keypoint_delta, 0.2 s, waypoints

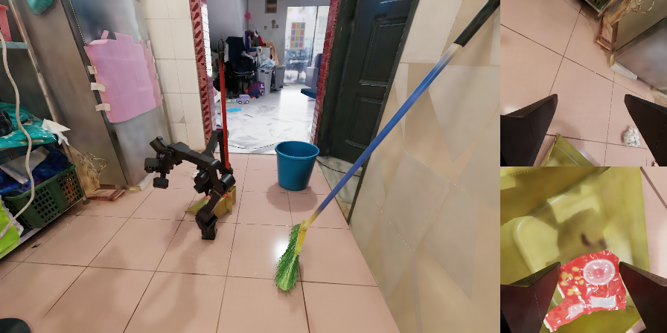R -231 714 954, -1 100 0, -65 0 76, 65. L -458 513 853, -63 72 30, -15 -49 86, 80. Camera 782, 0 47 88, 100 0 0

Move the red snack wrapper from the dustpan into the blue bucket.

R476485517487499493506501495 L500500500499498504501502496
